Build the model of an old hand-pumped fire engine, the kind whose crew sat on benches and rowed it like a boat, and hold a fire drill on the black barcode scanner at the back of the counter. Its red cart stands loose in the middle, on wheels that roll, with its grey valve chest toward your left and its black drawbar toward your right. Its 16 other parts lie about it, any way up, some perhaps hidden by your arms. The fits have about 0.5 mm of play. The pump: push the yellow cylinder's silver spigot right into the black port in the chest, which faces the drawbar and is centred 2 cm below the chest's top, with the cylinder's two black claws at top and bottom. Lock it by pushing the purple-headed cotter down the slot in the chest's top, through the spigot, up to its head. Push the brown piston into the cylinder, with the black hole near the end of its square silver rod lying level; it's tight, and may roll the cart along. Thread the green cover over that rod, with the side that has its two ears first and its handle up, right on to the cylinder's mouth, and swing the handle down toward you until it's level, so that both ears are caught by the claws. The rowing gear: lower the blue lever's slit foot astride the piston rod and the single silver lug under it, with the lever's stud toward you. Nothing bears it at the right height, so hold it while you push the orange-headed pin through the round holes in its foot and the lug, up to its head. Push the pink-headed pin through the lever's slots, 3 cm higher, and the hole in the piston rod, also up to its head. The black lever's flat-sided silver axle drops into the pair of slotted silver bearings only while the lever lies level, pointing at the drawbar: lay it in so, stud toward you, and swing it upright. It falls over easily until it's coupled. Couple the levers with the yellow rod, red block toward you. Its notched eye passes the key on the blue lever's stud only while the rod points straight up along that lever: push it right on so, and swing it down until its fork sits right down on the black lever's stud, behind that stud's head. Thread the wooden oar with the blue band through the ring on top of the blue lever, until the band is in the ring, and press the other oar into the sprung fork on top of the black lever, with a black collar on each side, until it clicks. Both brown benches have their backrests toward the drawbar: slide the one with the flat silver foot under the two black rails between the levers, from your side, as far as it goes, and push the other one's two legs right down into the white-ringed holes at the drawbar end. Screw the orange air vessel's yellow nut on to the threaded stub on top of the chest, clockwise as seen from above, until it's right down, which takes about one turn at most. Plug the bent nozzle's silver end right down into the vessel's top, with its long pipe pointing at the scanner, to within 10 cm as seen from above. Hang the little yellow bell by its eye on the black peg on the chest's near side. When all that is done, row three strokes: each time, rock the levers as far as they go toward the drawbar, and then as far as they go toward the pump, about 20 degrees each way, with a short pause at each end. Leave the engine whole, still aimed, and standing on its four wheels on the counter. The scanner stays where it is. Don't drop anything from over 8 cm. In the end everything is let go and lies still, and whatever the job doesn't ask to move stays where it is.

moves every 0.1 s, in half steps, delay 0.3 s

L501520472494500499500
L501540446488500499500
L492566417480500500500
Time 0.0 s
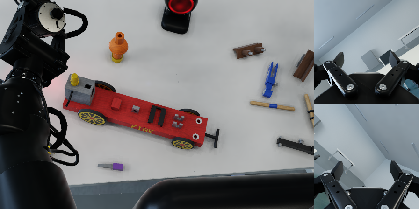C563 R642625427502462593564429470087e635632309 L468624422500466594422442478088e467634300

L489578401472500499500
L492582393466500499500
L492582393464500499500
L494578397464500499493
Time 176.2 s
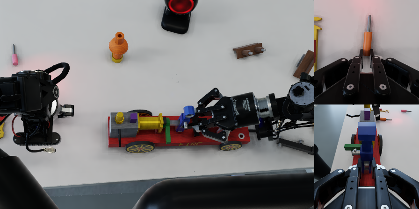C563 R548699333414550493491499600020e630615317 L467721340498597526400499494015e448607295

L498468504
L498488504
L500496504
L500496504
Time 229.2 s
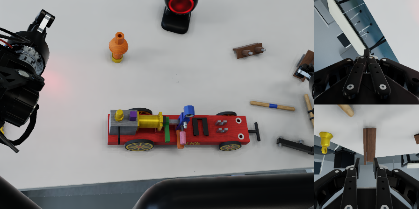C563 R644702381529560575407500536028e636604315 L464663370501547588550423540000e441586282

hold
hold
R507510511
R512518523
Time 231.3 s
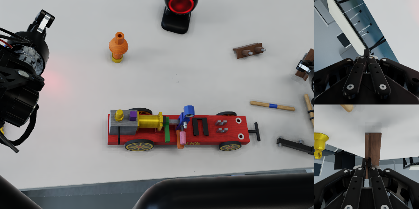C563 R648705388530560574407500537006e636610315 L464663370501547588550423540000e441585282

R500496502
R500496504
R500496504
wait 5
R491480493498498500495
R483460486
R458448472492498501495
R438446456486496501495
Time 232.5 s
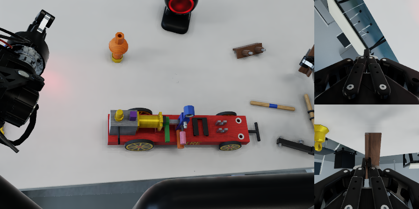C563 R648701388529560574407500537006e637605315 L464663370501547588550423540000e441585282

R422444450482492502495
R423444448480492502495
R423444448478490502495
R423444448476490504495
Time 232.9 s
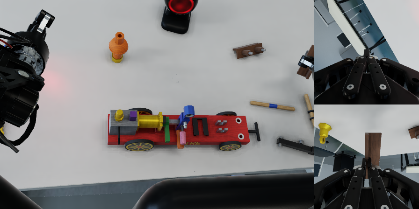C563 R639692381528566569406503535006e637593314 L464663370501547588550423540000e441585282

R423448448476490504495e462424478
R423454448476488504495e452428481
R418462450474484504495
R417468448474486504495
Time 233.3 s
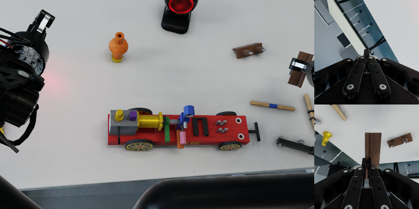C563 R625683368524579557405508529006e634579310 L464663370501547588550423540000e441585282

R419482444473486505495e451462489
R419492442473486505495e442466492
R421500442476486504495
R419508442475484506495
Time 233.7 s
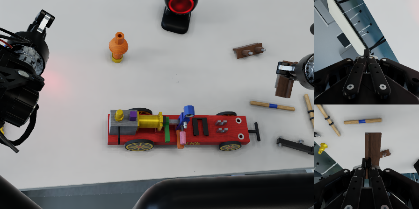C563 R611677358518588543403510520006e627569307 L464663370501547588550423540000e441585282

R422522438473486505495e439496508
R423530440475488506495e427502511
R423534440478486504495
R422538438477486506495
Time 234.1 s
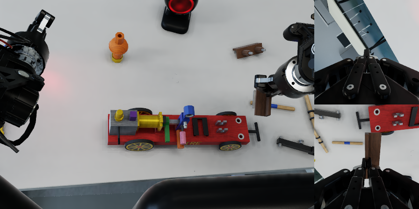C563 R592678344508597524401507508006e617565307 L464663370501547588550423540000e441585282

R426542437479488506495
R431542439482492504495e437524512
R444548452486494503495e439530512
R455552468492492501495
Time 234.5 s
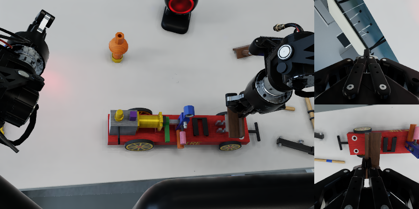C563 R576684332503600509400503498006e605568310 L464663370501547588550423540000e441585282

R475552486494496501495
R488550497
R500532502
R501512494
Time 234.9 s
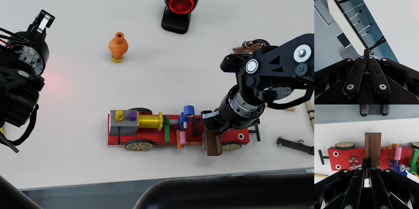C563 R566691325500600502400500494006e596573312 L464663370501547588550423540000e441585282

R500504496
R500502498
R500502496
R500504496
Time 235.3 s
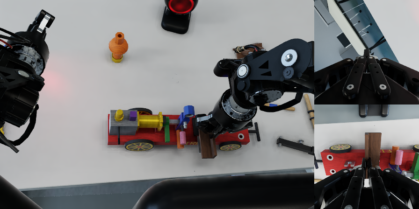C563 R565697325499600500400499494006e594578314 L464663370501547588550423540000e441585282

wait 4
R500500500498500500495
R500502502496502502495
R500502504494502501495
R500502502494502501495
hold
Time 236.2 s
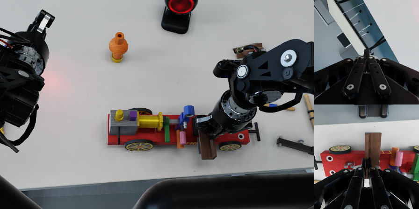C563 R565698325499600499400499494006e594579315 L464663370501547588550423540000e441585282

R500502502
R500502502e512508505
R502502500e512508505
R500500500
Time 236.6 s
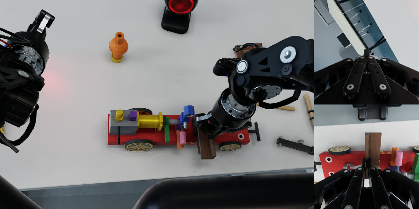C563 R565698325499600496400498494006e594580315 L464663370501547588550423540000e441585282

hold
R500498500
hold
R502498502
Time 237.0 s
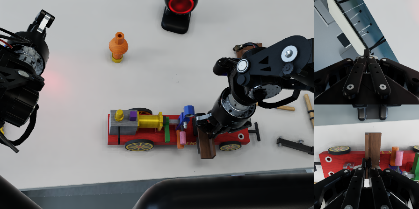C563 R565698325499600496400498495006e596580316 L464663370501547588550423540000e441585282

R501498506
R501498508
R501500508
R501500508
R501500510
R501500510
R501498510
